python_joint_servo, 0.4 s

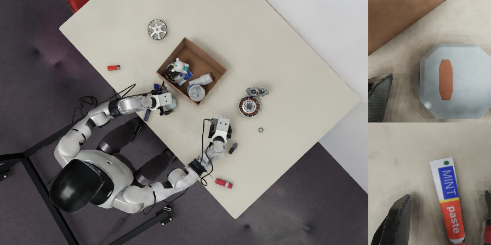R joints -52 -38 20 60 15 25 39, 428 -254 18, 66 24 -71, 41 -91 8, 61. L joints -53 14 -32 19 -36 67 -1, 371 -9 19, 47 -42 -78, -66 -75 1, 80. Camera 295 -150 1186, 4 3 -100, 60 -80 0
right.servo_j([-0.905, -0.666, 0.346, 1.050, 0.260, 0.439, 0.684])
right.gripper.move(0.061)
left.servo_j([-0.933, 0.239, -0.560, 0.326, -0.627, 1.172, -0.024])
left.gripper.move(0.080)

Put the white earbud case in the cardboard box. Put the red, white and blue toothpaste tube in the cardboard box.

right.servo_j([-0.964, -0.630, 0.357, 1.238, 0.227, 0.326, 0.698])
right.gripper.move(0.060)
left.servo_j([-0.931, 0.220, -0.582, 0.366, -0.613, 1.131, -0.038])
